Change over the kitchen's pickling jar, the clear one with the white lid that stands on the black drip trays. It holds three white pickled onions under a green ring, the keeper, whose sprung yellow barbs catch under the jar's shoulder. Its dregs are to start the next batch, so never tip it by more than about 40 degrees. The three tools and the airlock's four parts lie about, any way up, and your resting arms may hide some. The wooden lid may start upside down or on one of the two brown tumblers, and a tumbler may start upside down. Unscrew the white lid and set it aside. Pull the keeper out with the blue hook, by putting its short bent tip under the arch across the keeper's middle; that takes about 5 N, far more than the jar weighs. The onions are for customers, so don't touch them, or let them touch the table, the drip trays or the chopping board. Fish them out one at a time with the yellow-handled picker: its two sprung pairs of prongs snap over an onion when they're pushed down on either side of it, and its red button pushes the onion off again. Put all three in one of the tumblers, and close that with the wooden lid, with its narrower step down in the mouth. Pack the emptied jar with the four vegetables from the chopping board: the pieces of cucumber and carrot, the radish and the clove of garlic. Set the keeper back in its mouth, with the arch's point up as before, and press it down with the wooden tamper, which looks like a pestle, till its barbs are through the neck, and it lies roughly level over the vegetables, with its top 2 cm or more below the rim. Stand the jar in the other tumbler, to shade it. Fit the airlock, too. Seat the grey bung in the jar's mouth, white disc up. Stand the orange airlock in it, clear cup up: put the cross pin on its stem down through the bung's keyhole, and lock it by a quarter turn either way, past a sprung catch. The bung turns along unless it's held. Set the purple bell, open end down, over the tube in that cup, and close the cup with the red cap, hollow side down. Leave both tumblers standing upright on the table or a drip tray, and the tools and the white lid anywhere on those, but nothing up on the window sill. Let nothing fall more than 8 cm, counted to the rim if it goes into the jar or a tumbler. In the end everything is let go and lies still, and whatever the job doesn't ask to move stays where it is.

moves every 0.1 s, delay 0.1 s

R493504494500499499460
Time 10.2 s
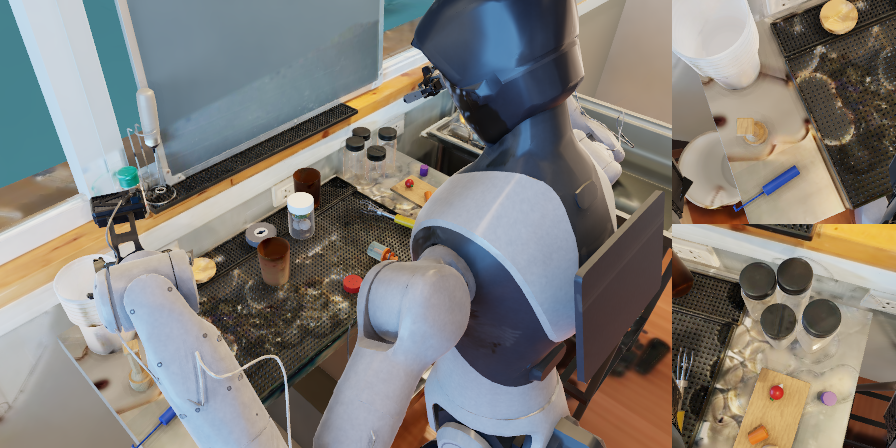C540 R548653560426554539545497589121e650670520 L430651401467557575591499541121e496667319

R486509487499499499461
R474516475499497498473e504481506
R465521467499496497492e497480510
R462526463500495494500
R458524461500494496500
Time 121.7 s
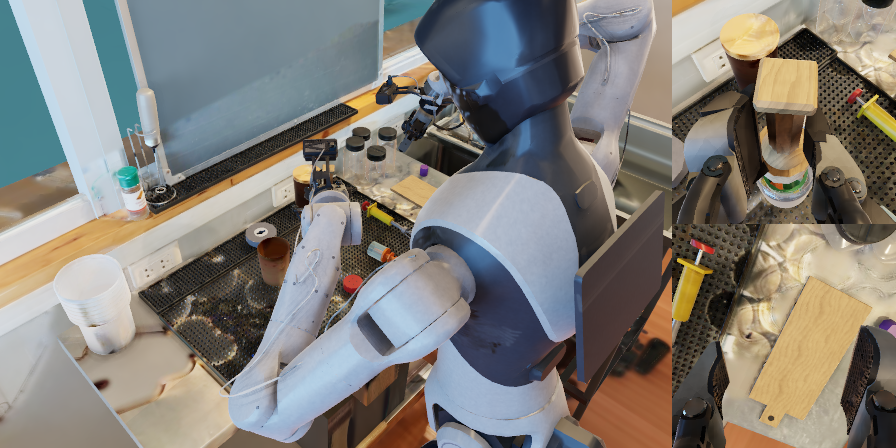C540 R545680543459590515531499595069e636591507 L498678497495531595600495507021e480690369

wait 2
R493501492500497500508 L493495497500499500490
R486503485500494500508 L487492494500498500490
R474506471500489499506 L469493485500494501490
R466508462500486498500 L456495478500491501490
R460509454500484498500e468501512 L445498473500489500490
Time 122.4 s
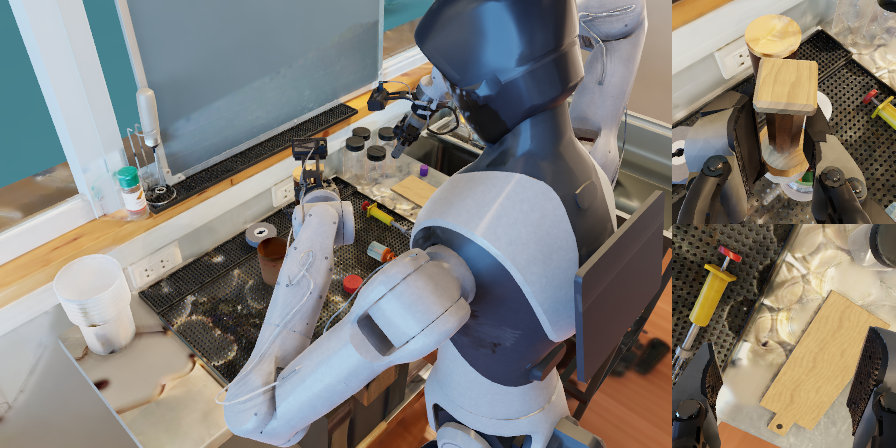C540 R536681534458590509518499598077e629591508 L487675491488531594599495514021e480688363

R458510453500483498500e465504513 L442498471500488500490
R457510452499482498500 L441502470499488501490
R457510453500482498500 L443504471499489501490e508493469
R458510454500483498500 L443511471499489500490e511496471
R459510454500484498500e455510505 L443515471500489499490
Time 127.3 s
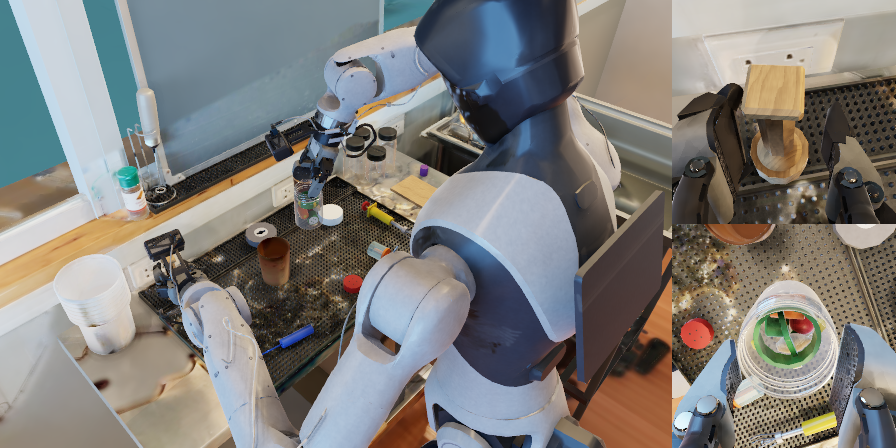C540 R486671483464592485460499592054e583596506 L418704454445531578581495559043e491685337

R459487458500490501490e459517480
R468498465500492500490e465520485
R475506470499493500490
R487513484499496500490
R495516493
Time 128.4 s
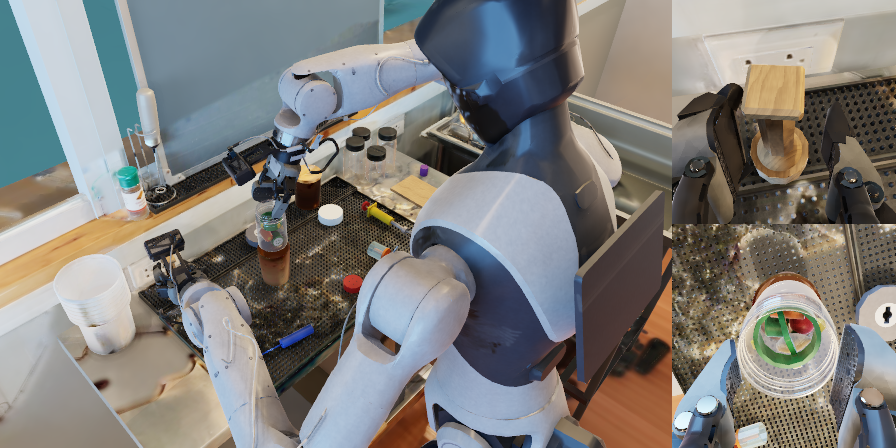C540 R470673466466592480447499585054e566605497 L418704454445531578581495559043e491685337

R503526500
R502530501
R501530501
R501528500e495515508
R502521499e497513508
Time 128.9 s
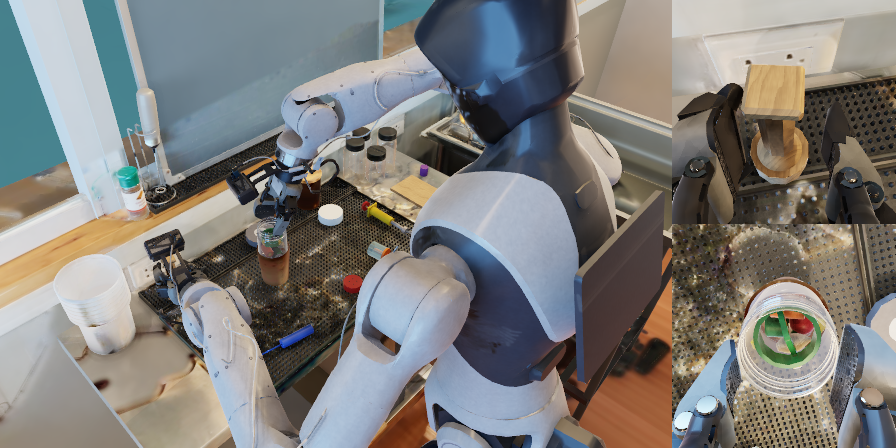C540 R470686467465592480447498585054e564609499 L418704454445531578581495559043e491685337

R501514497
R500506498499500500516
R500502499499500500516
R500500500500500500514
hold
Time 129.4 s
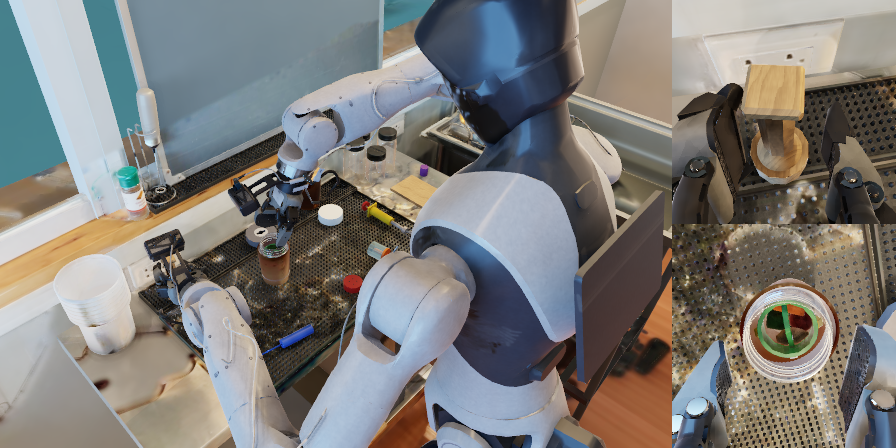C540 R470690466466591479447500585068e564612501 L418704454445531578581495559043e491685336

hold
hold
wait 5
R504490502 L505494493500500500527
R508480505 L510488485500500500527
R518482508499508496489 L516478480498501501540
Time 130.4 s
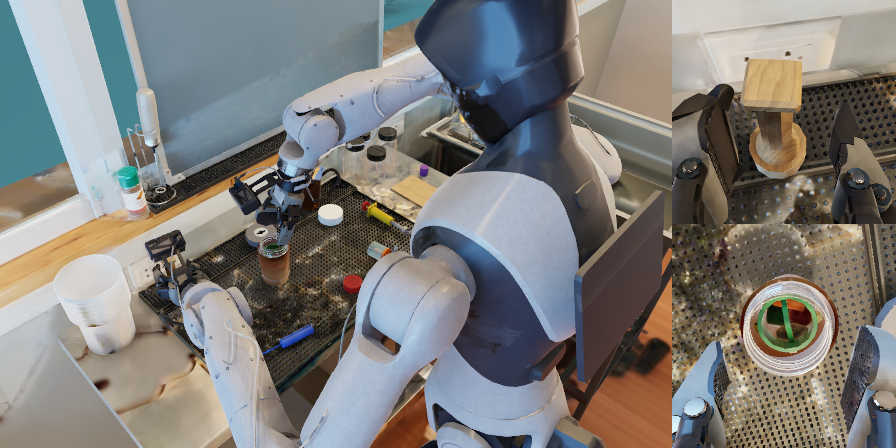C540 R472687467466592479447499585069e565610502 L420702452445531578581495559067e491682334

R526491511499514492489 L520474479497503501531
R534505512499518488492 L522470499492511502520
R537513513499522486500e510501512 L522470518486517503506
R539519514499523485500e509505513 L519463531484520505500
R538519510497522485500 L519462535484522505500
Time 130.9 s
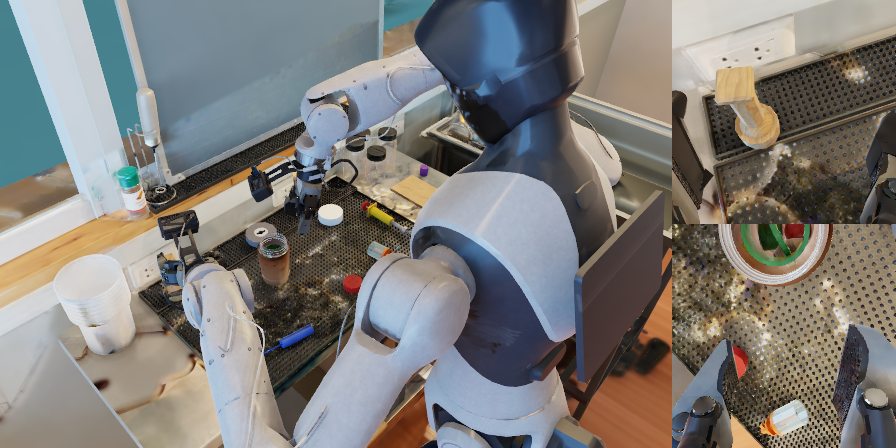C540 R487689474480597488480508598058e571607505 L431690454462545581592505540096e485672333

R538519511498523485500 L517464535484521505500
R539520513499523485500 L517465535484520504500
R539520513498523485500 L519473537484521503500
R539520513498523484500 L519480537485520503500
R539520514498523484500 L519495536484519502500
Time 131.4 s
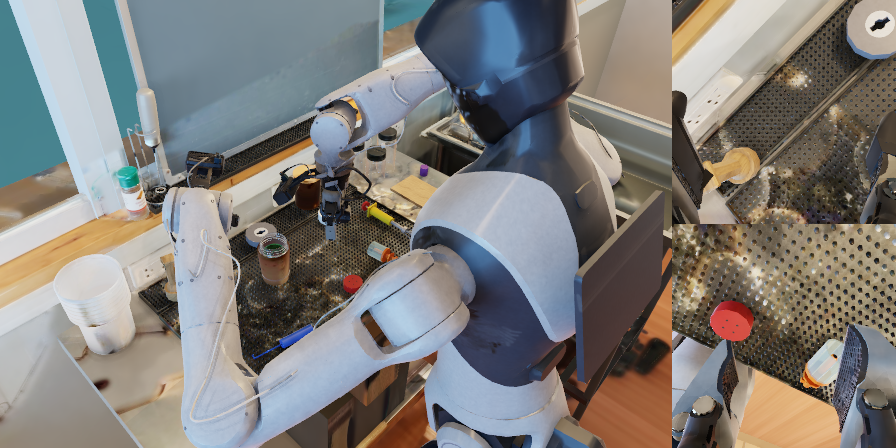C540 R506699480502599490524510597058e574609510 L440679470490569572599516499096e468667357

R539520513499523485500e508513516 L521505535483519501500
R535518512499521486500e508512515 L521523532483518499500e490482554
R532516508497519487500 L521534531483517499500e495482550
R523512506498514491500 L518546526481514499500
R516509505499509494500 L520548526482514499500
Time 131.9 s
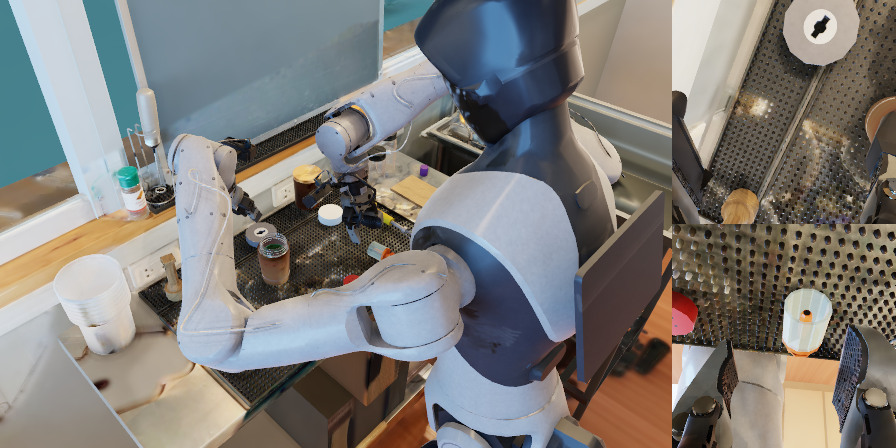C540 R522707486520597484557502582058e577612515 L450692486510588547593509464096e464662384

R507504502500504497500e498491494 L517542522485511499500
R503502500e496487489 L513534518488509499500e508487537
L508521512492506499500e503483523
L502513506494503501500
L500505503
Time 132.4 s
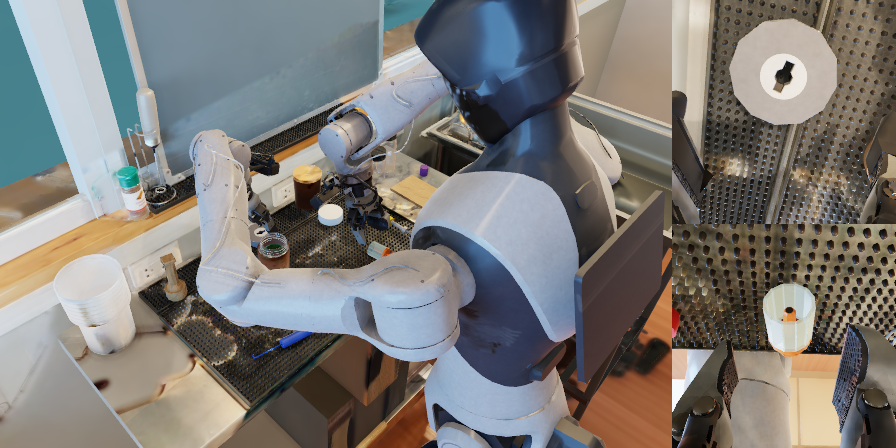C540 R524708487522596484560500580058e577610513 L456707494517594528587499451096e466658401

Re498495495
Re498494495
hold
hold
hold
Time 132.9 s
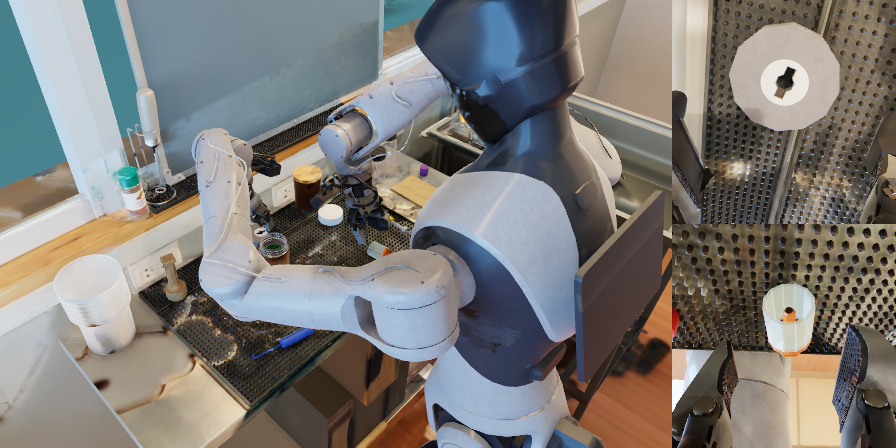C540 R524708487522596484560500580058e576609512 L456708495517595527587499450096e467658404

hold
L501511503
L503522506
L506526506
L505524506e501497504
L503513504500500499460e499493502
L499504499499500500460
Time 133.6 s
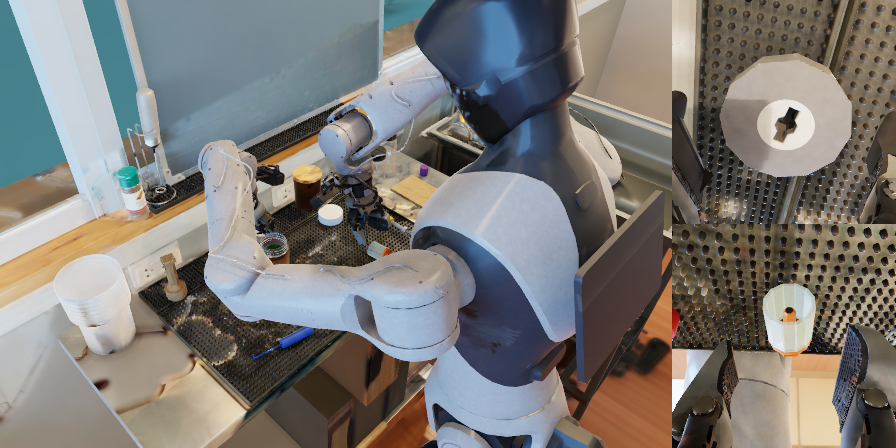C540 R524708487522596484560500580058e576609512 L458717498517595527586499450091e468659405

L499499499500500500460
L499500500500500500460
L500500500501500500460
L500500500501500500460
L500487500
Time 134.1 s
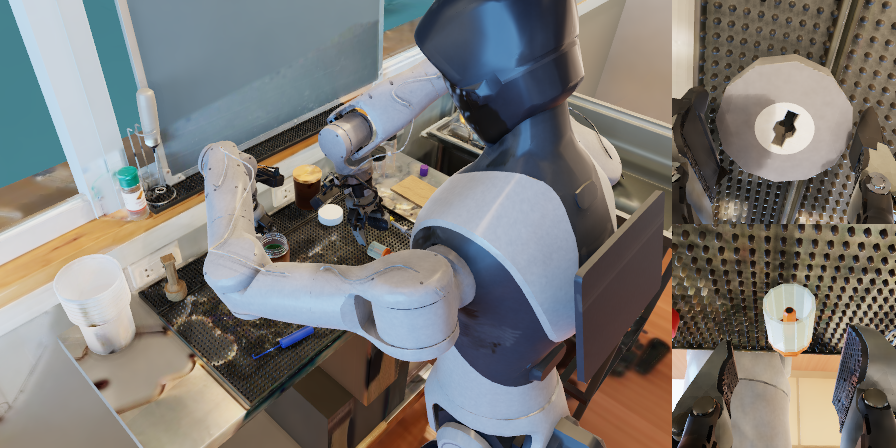C540 R524708487522596484560500580058e576609512 L458718497517595527586499450077e467657404

L500474500
L502455492501492500490
L504445482501485500490e483473471
L505443472502479501490e481470459
L505447465502475503490
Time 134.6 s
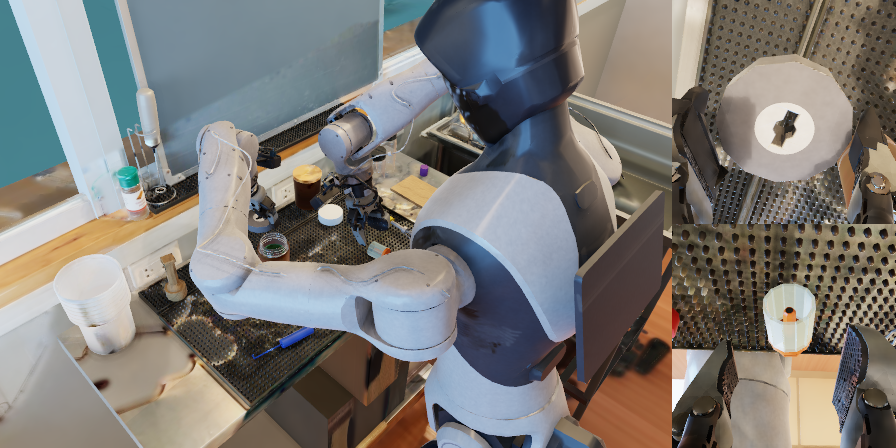C540 R524708487522596484560500580058e576609512 L459697490512595530595498469077e463650396

L509458462502473502490
L512464464502473501490
L514478466500474500490e495480468
L516489468500474500490e497479472
L514502471499476501490
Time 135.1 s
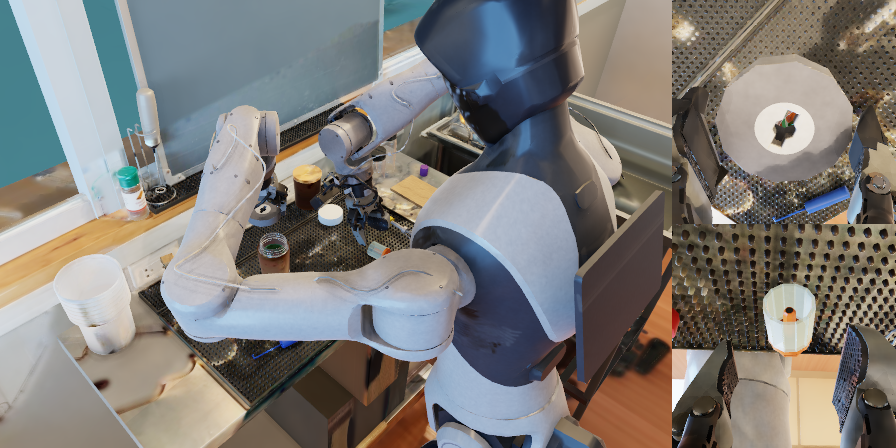C540 R524708487522596484560500580058e576609512 L466683472495595532598498521077e459642379

L513509476499480501490
L508515486499490500490
L503518495e500495493
L500513499e500493496
L499504498
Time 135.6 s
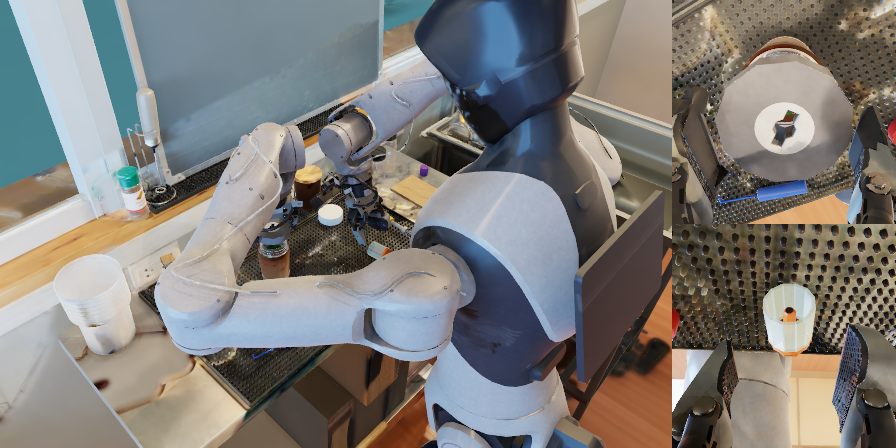C540 R524708487522596484560500580058e576609512 L470689465490595529593498537077e459639373

hold
hold
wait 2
L500503501
L500506502
L500508501
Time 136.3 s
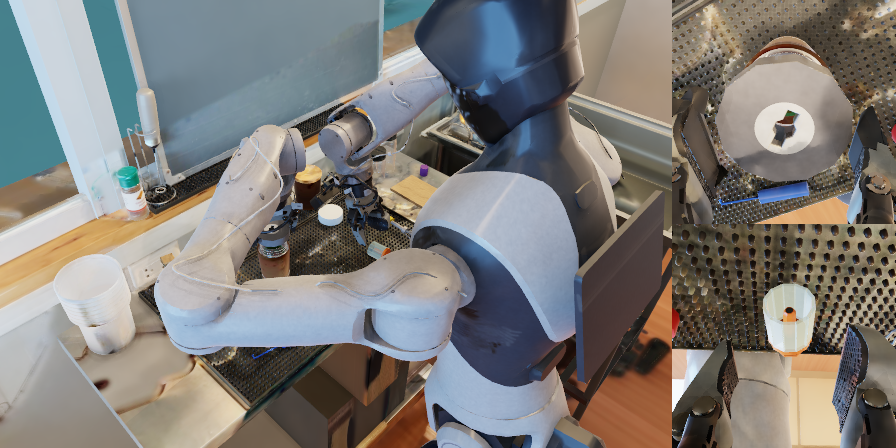C540 R524708487522596484560500580058e576609512 L470690466490595530593498537077e459638373

L500509500e500491498
L500509500e500489497
L498508499
L500505499500499500516
L500502499500499500516
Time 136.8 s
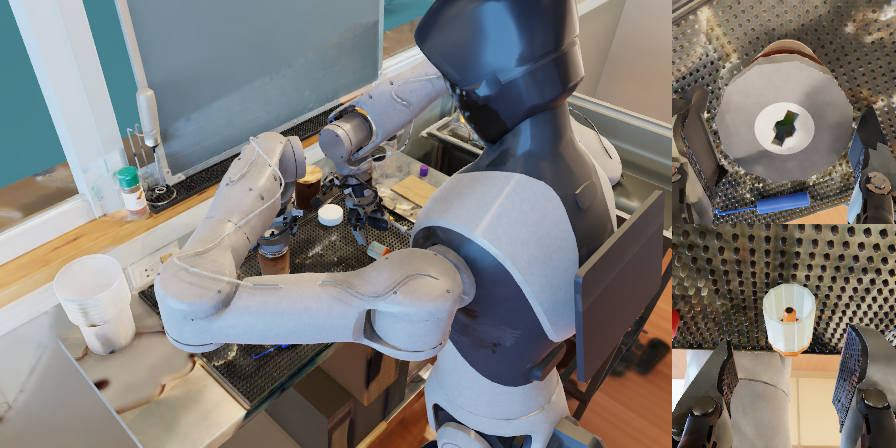C540 R524708487522596484560500580058e576609512 L470693466489595530593498538077e459636373

L500501499500500500514
hold
hold
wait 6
R503511498
R506522496500499500500
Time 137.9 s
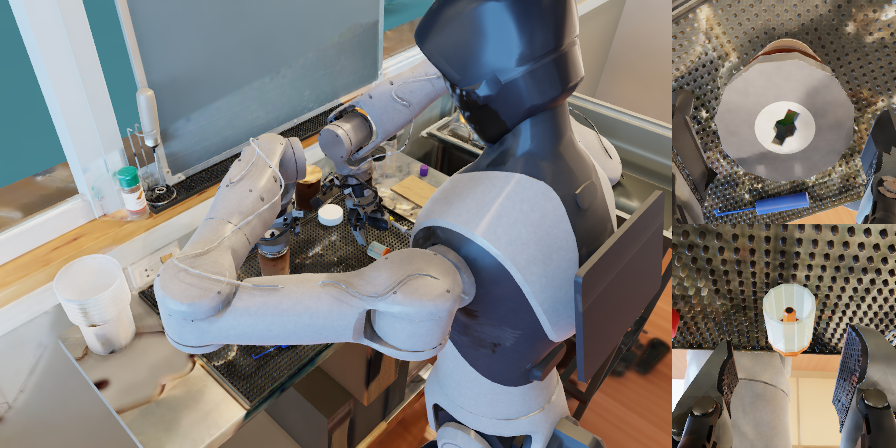C540 R524708487521596484560500580058e576610512 L470694466490595530592498538091e459636372

R509525495
R508523495499499499500
R505513497499499500460e495501497
R503505498499500500460e497496495
R500500502501500500460
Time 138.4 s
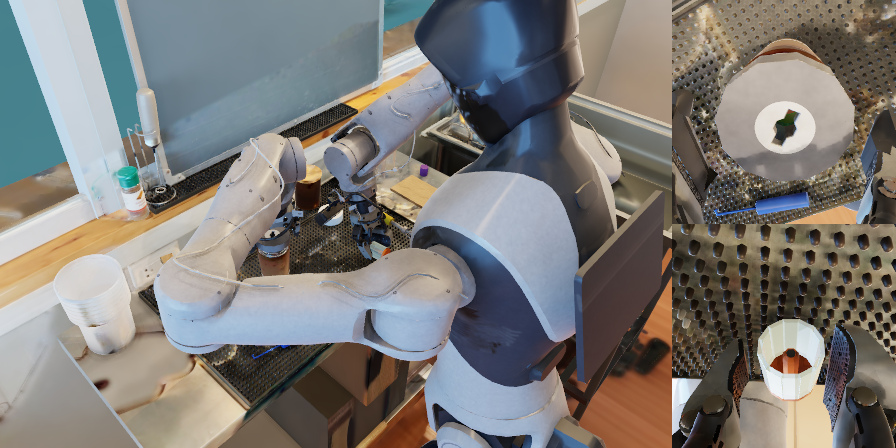C540 R526718485522596483558501581036e574613513 L470694466489595530592498538091e459636372

R500500501500500500464
R500500500500500500464
R500500501500500500464
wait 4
R500489500 L501490497
R500478500 L502479494
R490464498503498506490 L502475493506502501507
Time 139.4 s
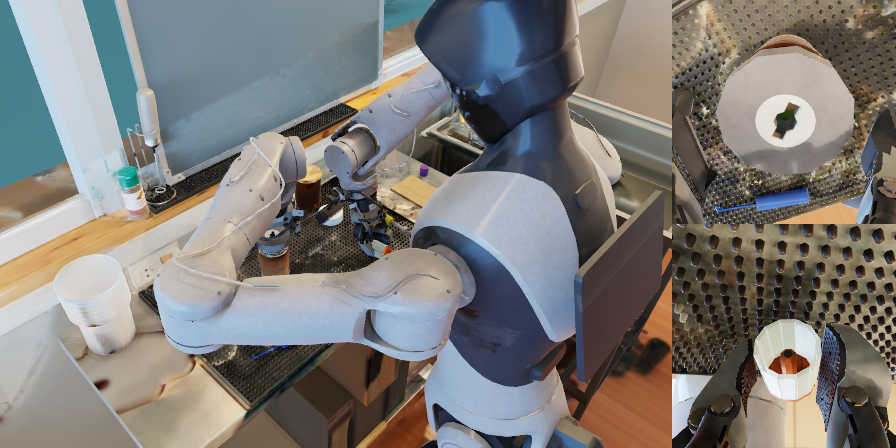C540 R527714485522596483558501581036e576609512 L470690464490595529593498538091e460636368

R482456495505496512490 L501478492512504502507
R471457491508494520490 L500491490519506502505e509505448
R466463490509493525490e521471488 L499501491523508502500e515511438
R465466487509492526490e519474488 L499509487523508502500
R466466489511492525490 L499509488524508503500
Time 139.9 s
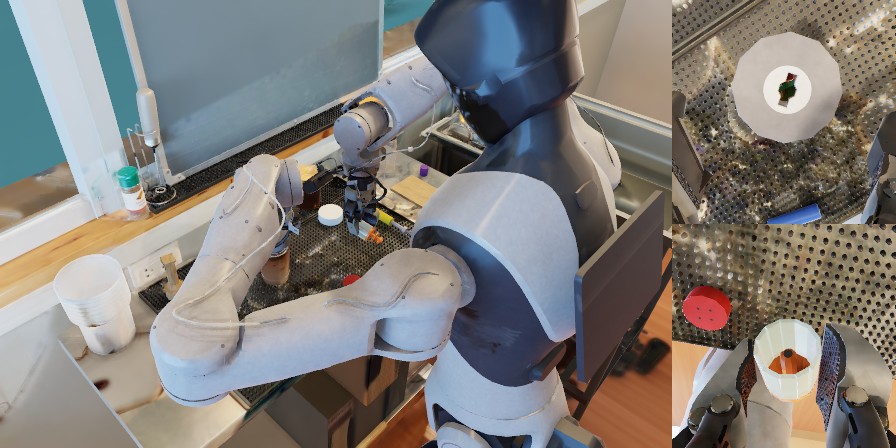C540 R514697482493600495550507586036e584599509 L470685462491581558596493525097e464637350

R466467487510491525490 L498509488524508503500
R466469486509491525490 L498511487524507502500
R466472486509492525490 L497512487523507502500
R466474486510492525490e503494494 L498513486523508502500
R466477486510492525490e498496494 L497512487523507502500
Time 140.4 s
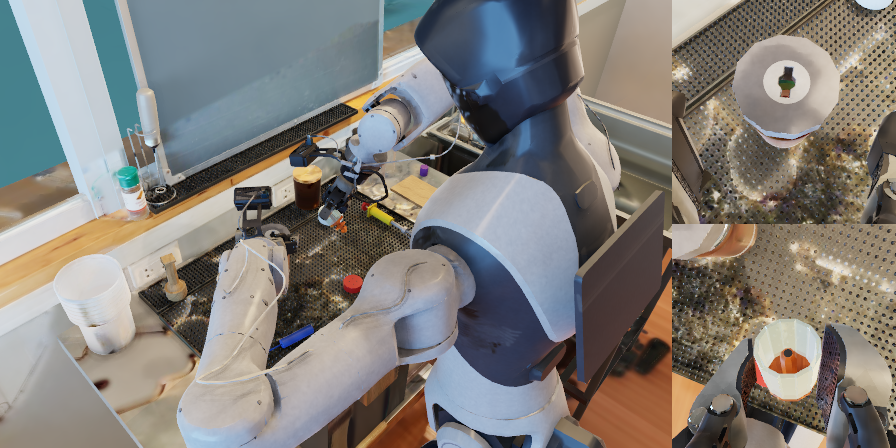C540 R496681477449586508534511594036e589594507 L470687459499544590600493505097e478639328

R467479486510492525490 L495513487522507501500
R468483485510491524490 L496512490517506501500
R468485484510491524490 L496511493512504501500
R468487485509491524490 L500507497505502500500
R470490486509492523490 L499505499
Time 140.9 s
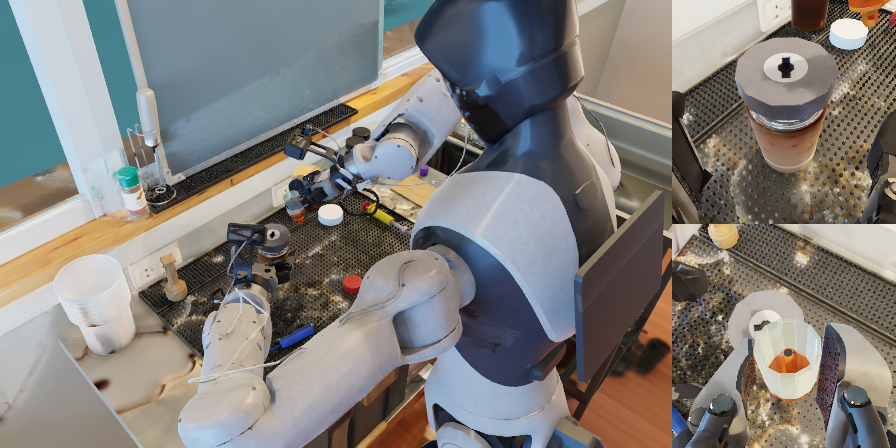C540 R478669471414550511516505599036e584595505 L468690456508513599600498492097e479640326

R476500489507494518490
R481508490506495513490
R490515495503498506490
R498518497
R500512498
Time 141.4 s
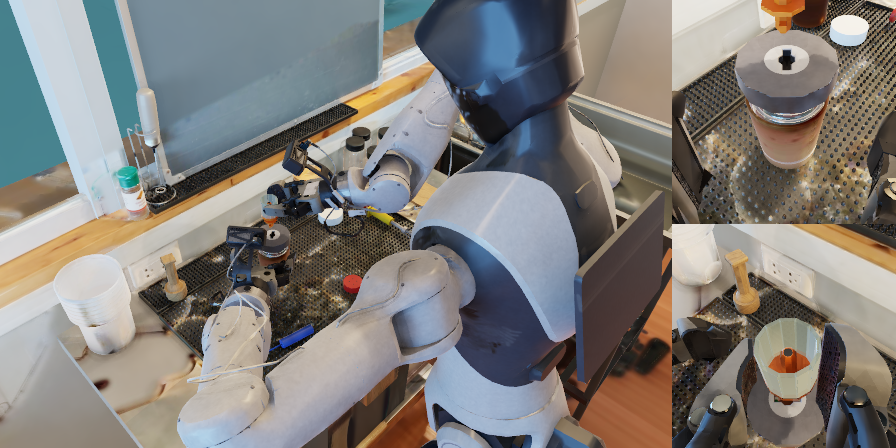C540 R469670467404526508508498600036e574603505 L468691455508513599600497492097e479640327

R500505499
hold
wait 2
L501502509
L501503518
L502503526
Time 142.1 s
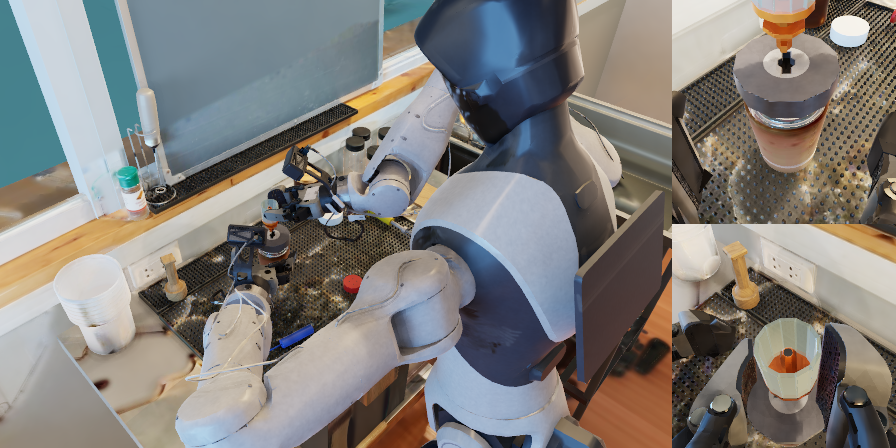C540 R469672467404527508508498600036e573604505 L469692458508514599600497492097e477641328

L502504529
L502503525
L501502518
Re500496496 L499501509501500500460
Re500496496 L499500503501500500460
